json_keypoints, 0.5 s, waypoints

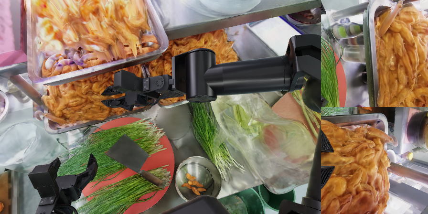R 516 74 420, 39 74 -55, 92 -28 28, 19. L 378 218 338, 81 -15 -57, -17 -99 2, 103. Camera 145 -2 1029, 42 -13 -90, -29 -96 0
{"right": {"points": [469.3, -15.2, 485.9, 498.2, 79.1, 414.9, 533.7, 68.4, 425.6]}, "left": {"points": [280.8, 235.8, 405.7, 367.9, 157.6, 338.7, 388.3, 278.9, 336.6]}}

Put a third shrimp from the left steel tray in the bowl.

{"right": {"points": [467.8, -16.2, 492.5, 498.4, 78.2, 422.8, 530.1, 68.6, 432.3]}}
